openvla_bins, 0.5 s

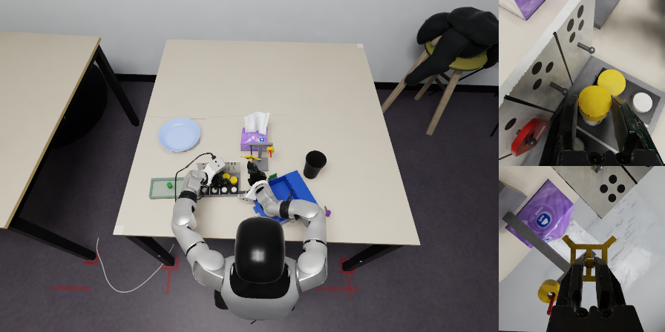R 5 -9 1097, -31 -73 60, -68 -27 -69, 10. L -97 46 1156, 62 0 79, 52 75 -41, 29. Camera 1077, 1 -48 -87

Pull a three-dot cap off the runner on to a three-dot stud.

128 116 135 128 128 128 0 127 132 133 125 127 127 0
